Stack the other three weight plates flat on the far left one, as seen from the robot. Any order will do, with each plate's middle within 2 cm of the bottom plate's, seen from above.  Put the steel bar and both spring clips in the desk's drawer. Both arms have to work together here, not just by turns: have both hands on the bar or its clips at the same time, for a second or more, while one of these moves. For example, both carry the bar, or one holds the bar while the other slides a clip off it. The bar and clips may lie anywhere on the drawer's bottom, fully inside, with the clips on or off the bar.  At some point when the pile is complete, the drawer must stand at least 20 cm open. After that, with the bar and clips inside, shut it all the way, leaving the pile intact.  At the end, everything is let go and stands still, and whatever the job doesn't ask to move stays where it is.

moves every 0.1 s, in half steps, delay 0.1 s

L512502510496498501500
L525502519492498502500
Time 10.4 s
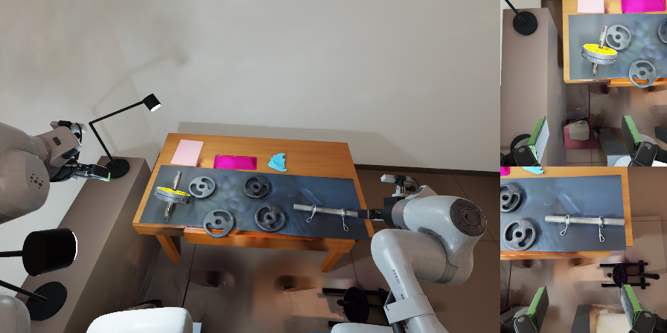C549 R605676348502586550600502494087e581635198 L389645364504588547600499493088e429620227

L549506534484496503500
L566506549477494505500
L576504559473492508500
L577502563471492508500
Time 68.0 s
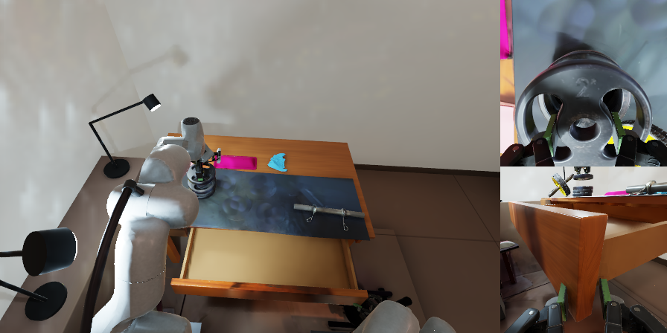C549 R623799313420502560560500580040e651697212 L446747446500600500510500400064e441638334

R497512507
R497512507
R497512507
R497512507
R497512507498498498518 L499510496
R497512507498498498518 L497522495
R497510507498498498518 L492542493
R495506507498498500512 L488560492
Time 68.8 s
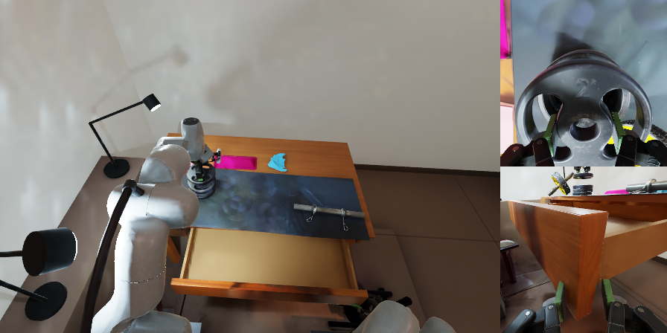C549 R623800313420503560560500580051e651697212 L445747446500600500510500400064e441638335

R511496502 L487560495
R525494492 L489554496
R554488476500496498500 L491538498
R576478465 L495524497
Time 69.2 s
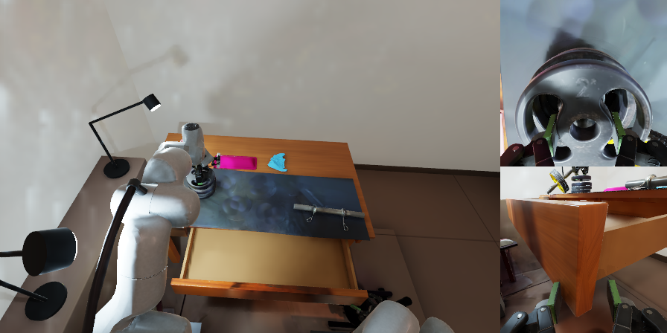C549 R623802313421504561561500579057e651698212 L444755446499600499510499401064e442641337

R581472460499494496500e502476498 L498514498
R570444474494492489500e501440496 L498510498
R555418490488490482500 L498510498
R541396501485488479500 L497514497
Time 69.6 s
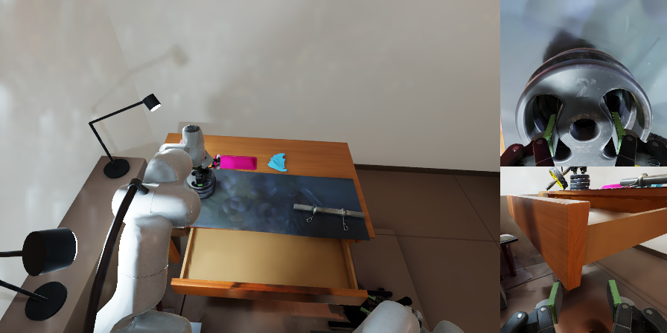C549 R634800310421508560560500580057e651696212 L444757446499600499510499401064e442642337

R520410500488488482500 L497514497
R506408501485486479500 L497514497
R501408504482486475500 L497514497
R503400512480488474500 L497512497
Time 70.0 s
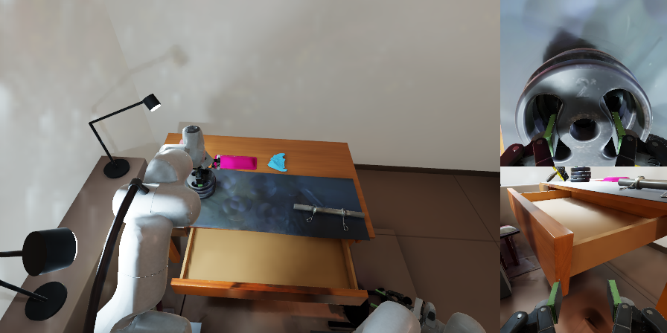C549 R640789312420518557557499582057e651684211 L444758446499600499510499401064e442642338

R497416507483490479500e481386506 L499510496
R495414507483488477500e475384510 L499510496502500498517
R497414513484488475500 L497510497502500498517
R499408525483488471500 L497510497502500498517
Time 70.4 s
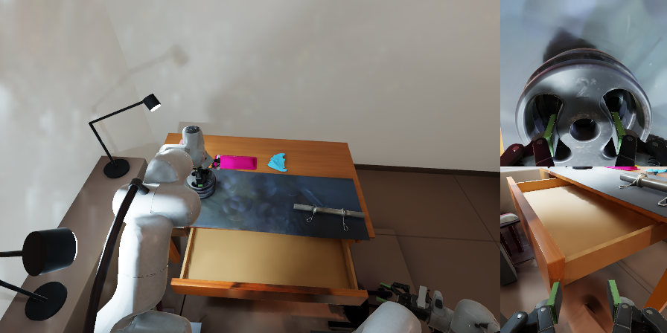C549 R643778316420531552554499584057e650670213 L444758446499600499510499401065e442642338

R495428515485490479500 L499512494502500498513
R491434523484488475500 L497526478
R490438531484486473500 L496534474493500497500
R494434546485486470500 L498528474493500497500
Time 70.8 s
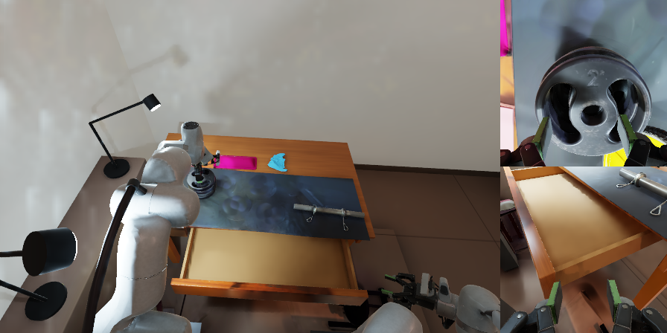C549 R645768321423544547551497586057e647658215 L443753448499600502510502401080e441640336

R493436561485486469500e483414555 L503498477
R490446568485484469500 L507472476
R490456574485484469500 L511450475
R485472552489486476500 L510462473494502499500
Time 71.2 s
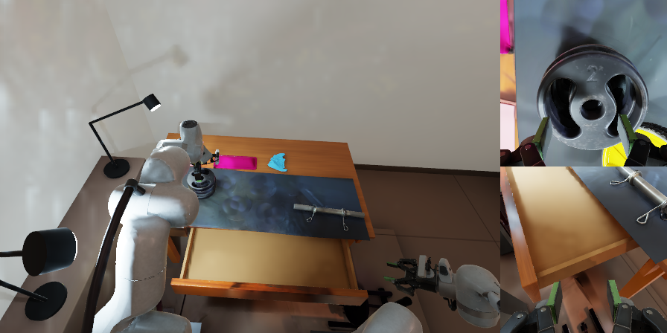C549 R647759332429557542547493588057e645649220 L443749448500600503511503401080e441639335

R486482558489486478500 L536484469496502499500
R486490565490484475500 L564508463496504499500
R487490579492484473500 L587526456496506499500
R486492565491486479500 L573534457496504499500
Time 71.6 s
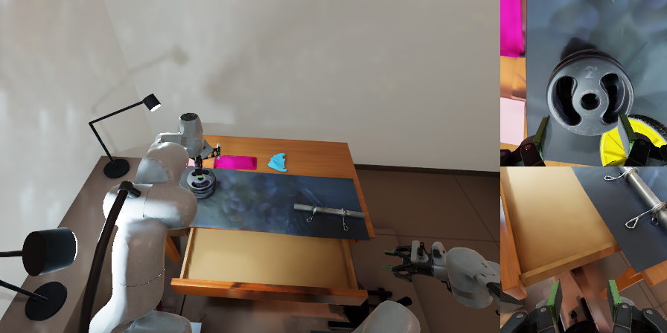C549 R647756342435566538543490590057e646644228 L448740448501600503509503400080e441635332

R488490568491486479500 L574536457
R495490571490486475500e507470578 L576536457500500500500
R500486584492484473500e507472587 L587536456500500500500
R497486568493486479500 L569536460
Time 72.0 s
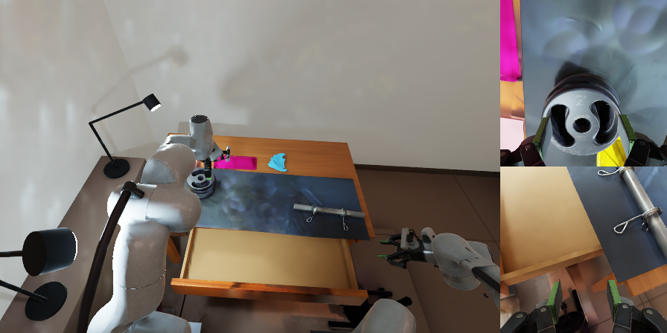C549 R646755352441573535538487591057e648642236 L459741445503600504505503400080e444634330

R496486575493486479500 L573534457500500502500
R499488578492486475500 L573536459500500502500
R501486588492486473500 L582536455500502502500
R499490570493488477500 L565536459
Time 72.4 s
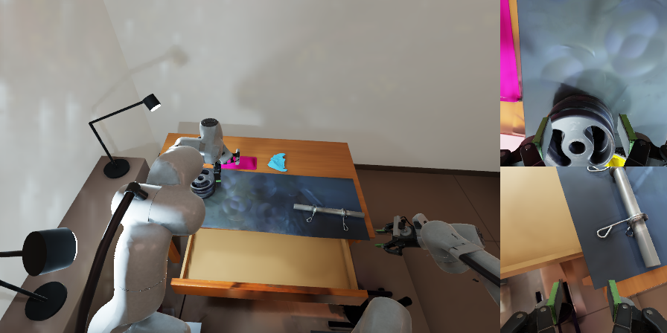C549 R646753364447578533533484593057e650641245 L471741442504600505503505400080e447633329

R499490572490486475500 L567536461500500502500
R502490575492486473500 L571534460500500502500
R505488587492486471500 L581536458502500502500
R501490571493488477500 L563534461
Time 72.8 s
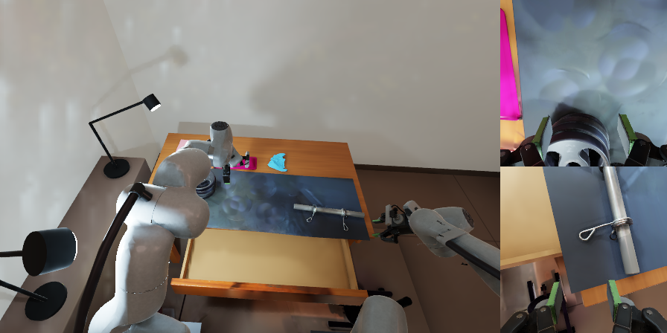C549 R646752375454584530528482594057e650638255 L482742439506600506501506400080e450632327

R498494576493488477500e486486585 L567534461501500504500
R497500580492488475500 L569534460501500504500
R496504593494488475500 L579536460501502504500
R494502577494490481500 L562536464
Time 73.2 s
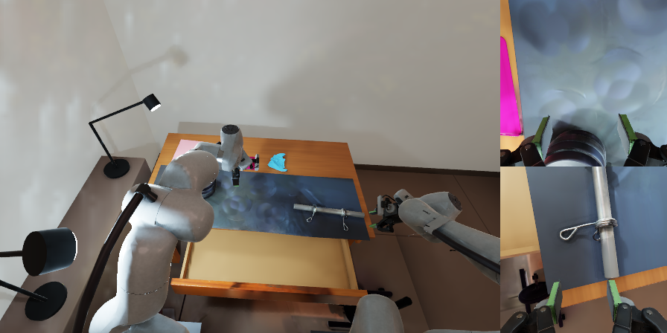C549 R646752385462589527522481596057e649637266 L494742436507599508498508400080e454632326

R487514570495492485500 L566538463500500502500
R486528565495492489500 L568540465502500502500
R482542565496494491500 L580540464
R483534555499494494500 L563542468
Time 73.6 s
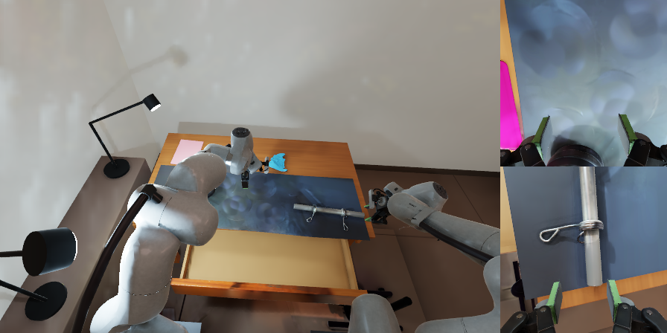C549 R645755394468591524518481596057e648639276 L505742432508599509496510401080e457632325

R481526551 L569542468501500504500
R483520543 L571544470503502503500
R486518540 L584546471
R487512536 L567548477502500502500
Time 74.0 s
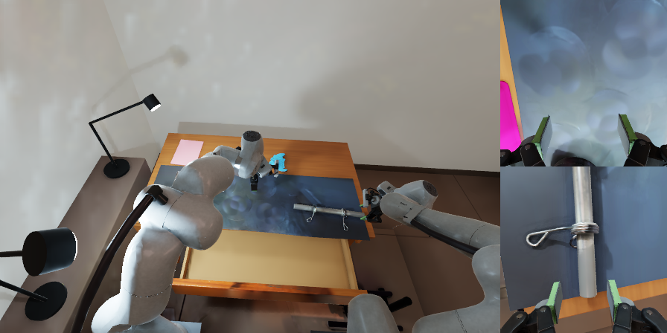C549 R644761398469592524517481597057e649642282 L516742429509599511494511401080e460632323

R488504531 L573550478
R488498527 L576552481502500502500
R491494524 L588552481502502502500
R491492523 L573550486
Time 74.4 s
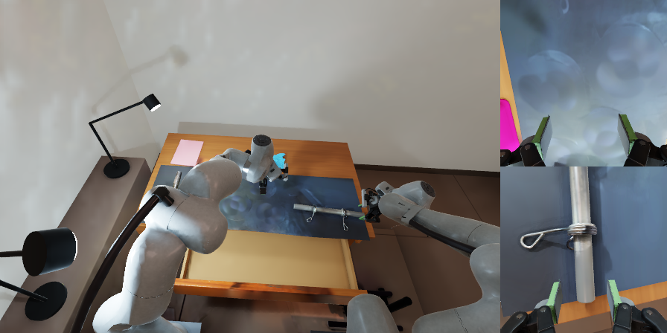C549 R643762400468592524518481597057e649643283 L526742425510599512492513401080e463632322

R491492523 L579550487
R490494519 L583550488502500502500
R492498512 L594550488502500502500
R497500503 L576550489
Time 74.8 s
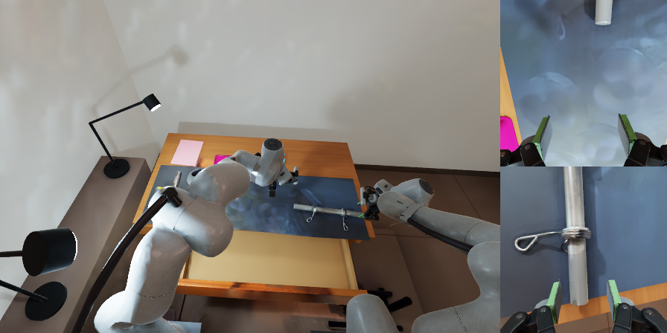C549 R642761402469592524516480597057e649643285 L537743421511599513489514402080e467634322

L579550489502500502500
R503500495 L583552488502500502500
R501500496 L593552486502500502500
L577550489
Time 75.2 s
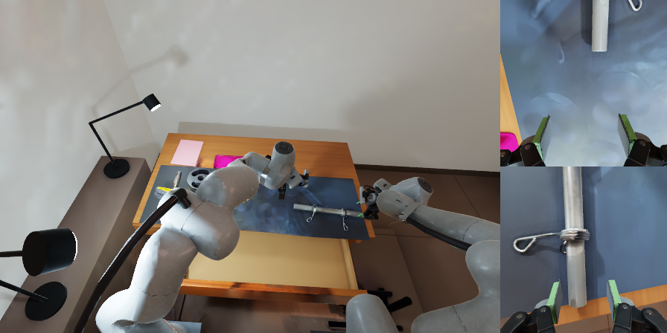C549 R642762403469592523516481597057e649644286 L548743419512598514487516402080e471637322

L581554488502500502500
L583556488502500502500
L591556484502500502500
L575556488
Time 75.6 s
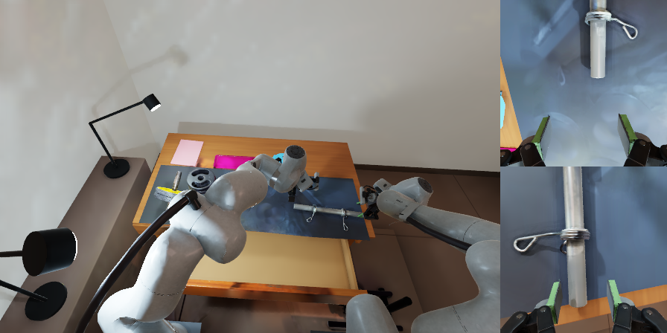C549 R642762403469592523516481597057e649644286 L560744416514598516485518403080e476641322

L565570490500498502477
L550580493499498504477
L542586495499498504478
L538584496499496504494
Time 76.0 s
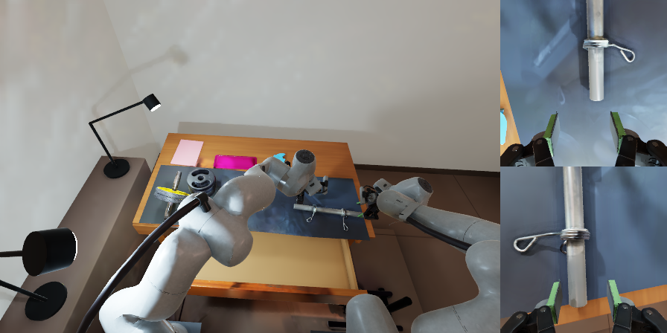C549 R642762403469592523516481597057e649644286 L569747414515597517483519403061e480645322

L534578497
L530570497
L524566499
L518564498
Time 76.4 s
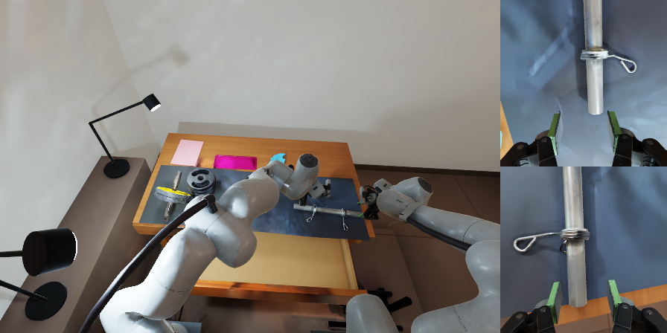C549 R642762403469592523516481597057e649644286 L573752414515597517483519403057e483650323

L514566497
L512566497
L512566497
L512562497
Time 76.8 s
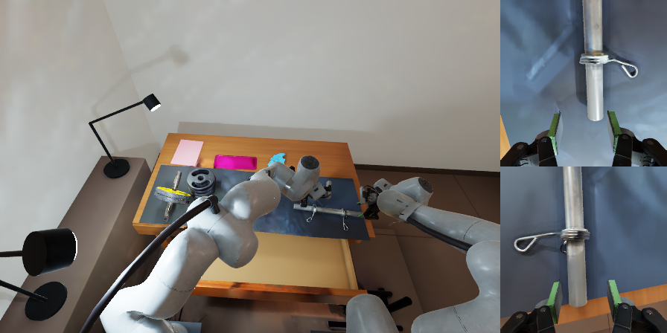C549 R642761403469592523516481597057e649644285 L574754413515598517483519403057e484652324

L510556498
L508552498
L508548498
L508548498
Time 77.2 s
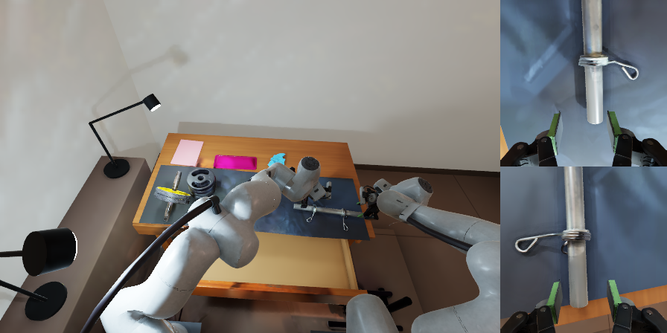C549 R642762402468592523516481597057e649644285 L574756413515598516483519403057e484653324

L506548499
L508544498
L506534499
L504516501
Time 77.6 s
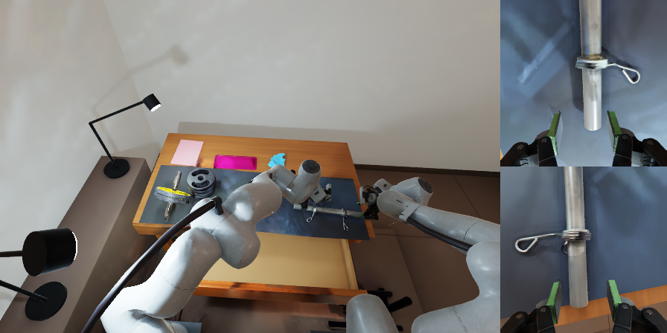C549 R642762402468592523516481597057e649644285 L575760413513598516485518403057e485656325

hold
L498492502
L496490501
L494492499
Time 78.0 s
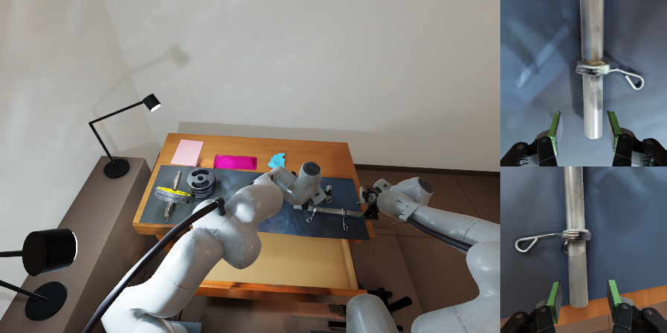C549 R642762402468592523516481597057e649644285 L576762413513598517485519403057e486658325

L493496495
L491498496
L491498496
L493498495
L493498495
L492498493
L494498493
R496514501 L490510492
R492526502500498500500 L485524489500498500500
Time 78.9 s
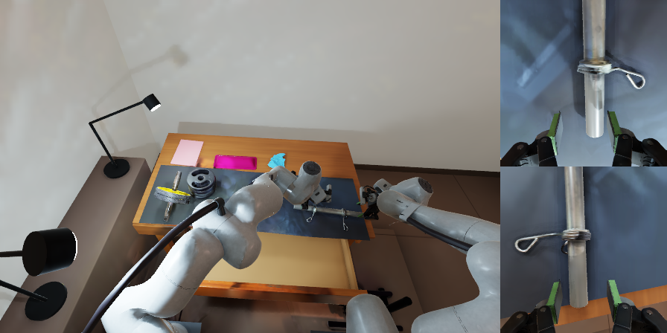C549 R642762402468592523516481597057e649644285 L576762414513598517485519403057e486658325

R493546504 L485544489
R493562506 L490556494
R494568511500498500491 L498558498502498498490
R493566514500498500490 L505558503503498497490
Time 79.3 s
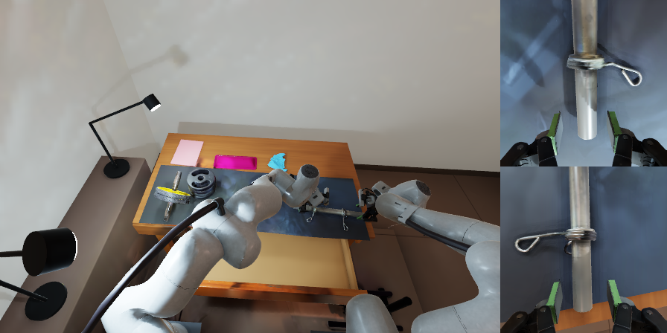C549 R641766401469592523515481597057e650645286 L573767412512598516485518403057e486658325

R495548515500498500480 L510544508503500497480
R502528518500500500488 L512532510503500495489
R506516519500500500481 L513520512503500495481
R510510516500500498492 L515514511503500495491
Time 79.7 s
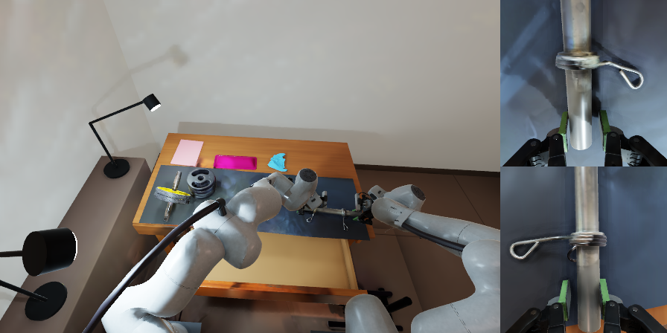C549 R640772401468592523514481597036e651649288 L572771411511598516486517403037e486660326

R507510515498500498464 L515512511503500495463
R507510513498500498471 L514514509503500495471
R505510511498500498472 L514512507503500497472
R505510511498500500472 L514514507503500497472
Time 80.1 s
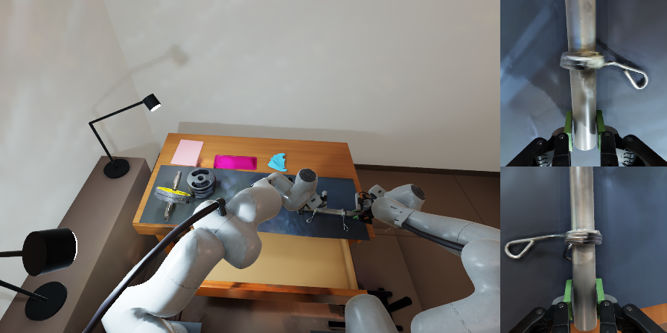C549 R640772402468592523514480597027e651649288 L572771411512598516486518403028e486660326

R505496511498500500472 L514498509503500497472
R505482511 L514484509
R505440511 L512444508
R504400509 L512402508
R498360500 L506362501500502498490
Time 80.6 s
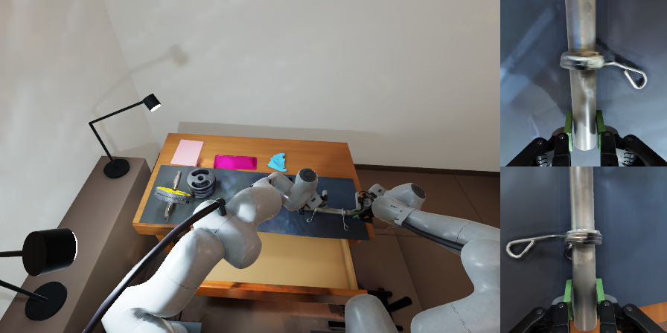C549 R641770403468592523513480597027e651648288 L573770412512598517487518403028e486659325

R489334486494502501490e464418440 L497334488
R467358460488502501490e458414442 L475358462490502500490
R447396436482502502490 L455396436484500501490
R431436417476502503490 L437436418480500500490
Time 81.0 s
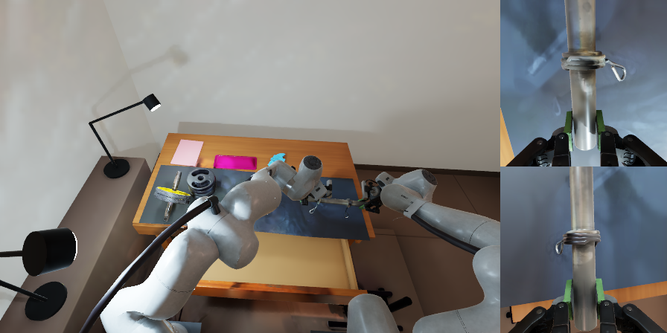C549 R641750404468592523512480597027e649642282 L572751413512598517488519403028e483650323

R420470407474502504490 L428468405477500499490
R417486404474502504490 L425482402475500497490
R415492402472502504490 L423486400475500497490
R433492419478502503490 L442484421481500496490
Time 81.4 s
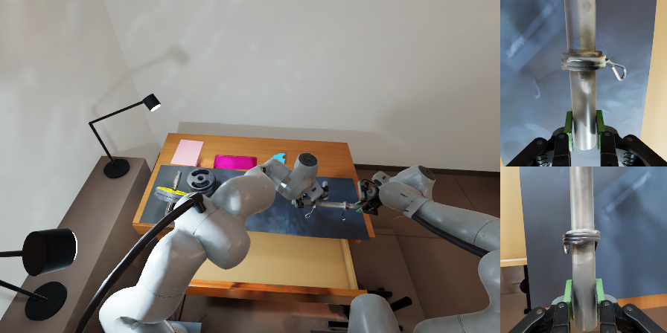C549 R632746395467594514510489599027e645635278 L563747402509599509489510401028e477640319

R435490420478502503490 L444482422481500496490
R435490418478502503490 L444482420481500496490
R429492411476502503490 L438482413478500495490
R440492423478504503490 L449480427480502494490
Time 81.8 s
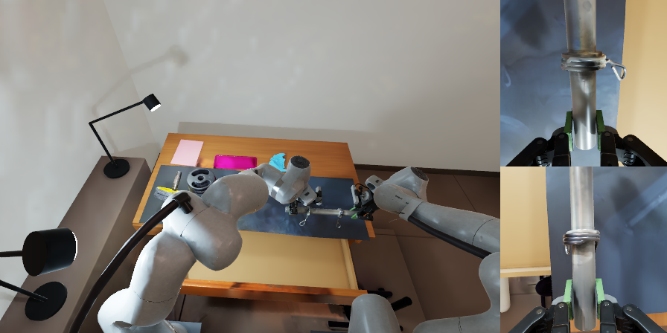C549 R623746387466594506509497600027e641631276 L555748393508600501491502400028e472633316

R437496420478504503490e465464479 L447480426480502494490
R436498416478502503490e466466477 L445480420481500496490
R431500409476502503490 L440482413479500496490
R444500422480502502490 L453482426483500496490
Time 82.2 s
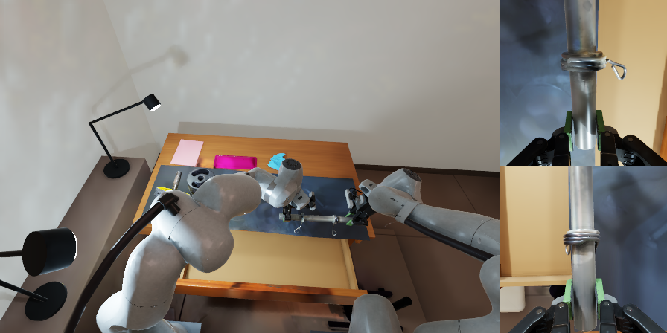C549 R616746379466594498508505600027e639628274 L547749384507600493491494401028e468628313

R447506417482502502490 L456486422484500493490
R450512411482502500490 L459492417486500493490
R447518401482504500490 L457498407484500493490
R459514417484504500490 L467496425488500492490
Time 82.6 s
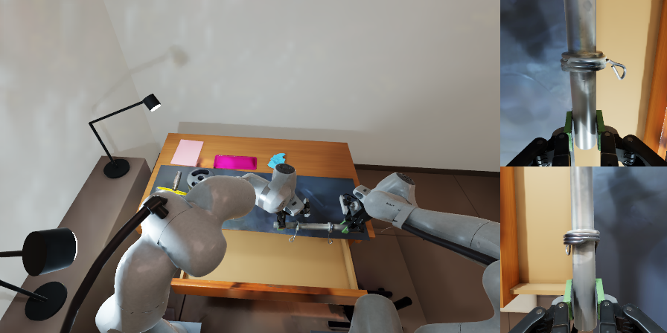C549 R609748370465593492506511599027e637626272 L540750374506599486493487401028e464624310

R465522414486504501490e472474473 L475502424490500492490
R470530410490504500490e475478471 L479508423494500491490
R470538402490504500490 L479516414494502493490
R475546395492504500490 L484524407496502493490
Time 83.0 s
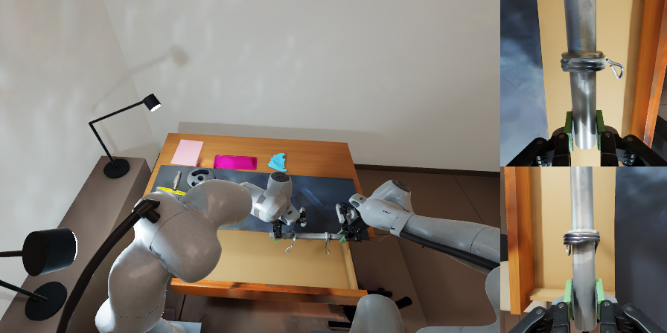C549 R604751360464593487506516599027e636624268 L536754363506598482493482402028e462621307

R481552394494504499490 L490528406498500492490
R485556395496504499490 L493530405500500492490
R487558394 L497530404500500492490
R489558394 L497528404501500494490
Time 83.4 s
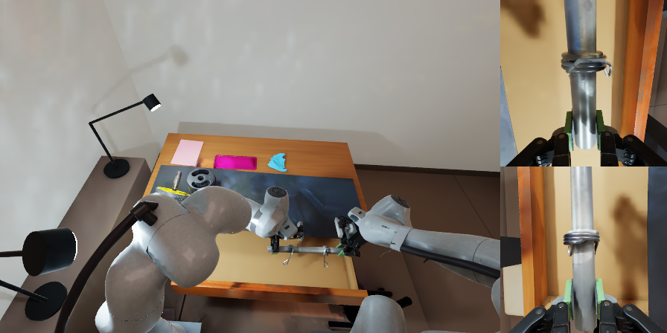C549 R602758347463592486507518598027e635623263 L533762351506598480493480402028e462620305

R489558396 L500526406501500494490
R492572408 L500538418
R493584422 L503550430
R498568443 L506536454
